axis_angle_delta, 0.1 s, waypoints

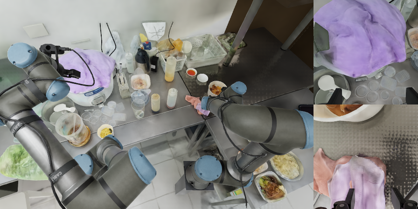R 435 -437 46, 16 20 -97, -60 -76 -25, 55. L 371 373 433, 49 2 -87, 2 -100 -2, 88. Camera -176 -35 1070, 53 -2 -85, 0 -100 2

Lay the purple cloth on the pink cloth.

right position: -0.3 -0.2 1.6; rotation: 0.68 -0.46 0.57 0.3; gripper: 5.8
